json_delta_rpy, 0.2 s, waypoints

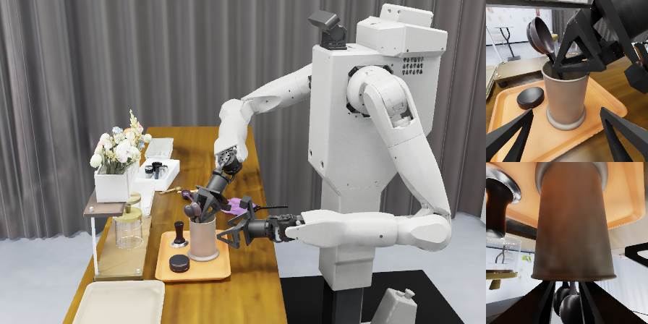R 579 158 138, 57 47 -67, -64 77 0, 29. L 501 200 106, 81 -54 -21, -55 -83 0, 90. Base. Camera 781 1734 902, -20 -92 -34, -98 21 0

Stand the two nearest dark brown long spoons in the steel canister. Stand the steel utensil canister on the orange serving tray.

{"right": {"position": {"x": -18.1, "y": 0.7, "z": 10.3}, "rotation": {"roll": 0.3, "pitch": 0.1, "yaw": 0.7}, "grip": 0.42}, "left": {"position": {"x": 0.0, "y": 0.1, "z": -0.1}, "rotation": {"roll": 0.0, "pitch": 0.1, "yaw": 0.0}}, "base": {"forward": 0.0, "left": -0.1, "turn_left": 0.0}}
